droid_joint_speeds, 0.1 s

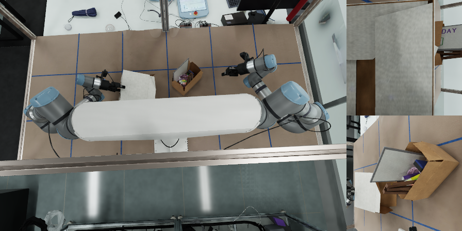R joints 68 -95 110 -6 153 101, 372 -387 357, 6 76 -64, -5 -64 -77, 0. L joints -48 -99 -79 -210 -140 -107, 365 331 200, -11 -88 -47, -6 -46 88, 88. Camera -189 -24 1645, 22 0 -98, -6 -100 -1

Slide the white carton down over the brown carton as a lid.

[0.00, 0.00, 0.00, 0.00, 0.00, 0.00, 1.00, -0.14, 0.06, -0.22, 0.09, -0.12, -0.10, 0.46]
